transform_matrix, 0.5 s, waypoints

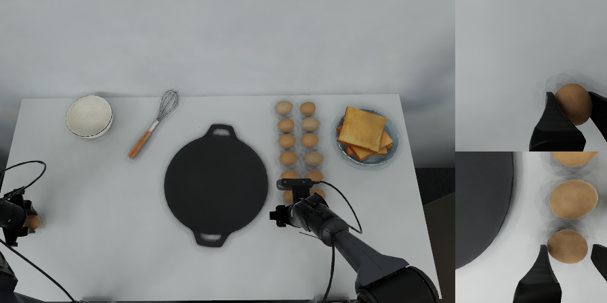R 246 -217 33, 13 -1 -99, -1 -100 1, 56. L 244 495 33, -1 -1 -100, 100 6 -1, 41. Camera 67 -48 985, 36 1 -93, -2 -100 -1
right matrix: 0.991 -0.014 0.130 0.246 -0.012 -1.000 -0.012 -0.217 0.130 0.010 -0.991 0.033; gripper: 0.056
left matrix: -0.057 0.998 -0.011 0.244 0.998 0.057 -0.009 0.495 -0.008 -0.011 -1.000 0.033; gripper: 0.041

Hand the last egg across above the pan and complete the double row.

right matrix: 0.921 -0.346 0.181 0.277 -0.381 -0.899 0.218 -0.157 0.087 -0.270 -0.959 0.123
left matrix: 0.348 0.903 0.253 0.272 0.936 -0.319 -0.150 0.364 -0.055 0.289 -0.956 0.103; gripper: 0.035
